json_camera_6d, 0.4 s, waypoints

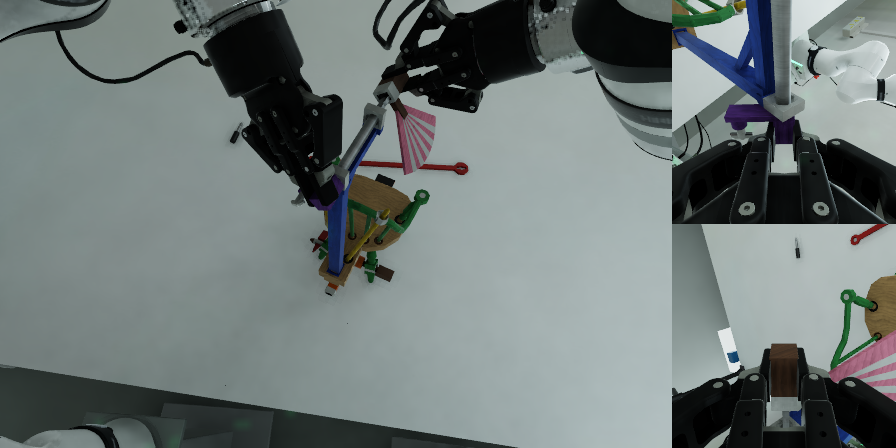R 77 -182 456, -69 0 72, 56 62 54, 21. L -17 -33 374, 39 84 39, 67 3 -74, 18. Camera 756, 1 -45 -89
{"right": {"position": [0.077, -0.182, 0.456], "rotation": [0.449, -0.783, 0.430, 0.563, 0.622, 0.544], "gripper": 0.021}, "left": {"position": [-0.017, -0.033, 0.374], "rotation": [0.633, -0.547, 0.548, 0.669, 0.030, -0.742], "gripper": 0.018}}

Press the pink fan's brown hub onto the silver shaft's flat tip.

{"right": {"position": [0.074, -0.171, 0.449], "rotation": [0.449, -0.784, 0.429, 0.564, 0.621, 0.545], "gripper": 0.000}, "left": {"position": [-0.017, -0.033, 0.374], "rotation": [0.632, -0.548, 0.548, 0.670, 0.031, -0.742], "gripper": 0.000}}
